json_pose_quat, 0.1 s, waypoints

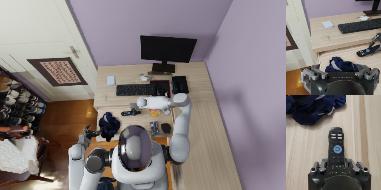R 463 63 37, 10 38 -92, 99 3 12, 47. L 300 344 217, 78 -20 -59, -27 -96 -2, 102. Camera -112 -31 1473, 47 -2 -88, -6 -100 -1
{"right": {"position": [0.463, 0.063, 0.037], "rotation": [0.097, -0.675, -0.711, -0.172], "gripper": 0.047}, "left": {"position": [0.300, 0.344, 0.217], "rotation": [0.051, 0.882, -0.124, 0.451], "gripper": 0.102}}

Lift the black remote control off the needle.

{"right": {"position": [0.426, 0.065, 0.038], "rotation": [0.111, -0.662, -0.722, -0.166], "gripper": 0.024}}
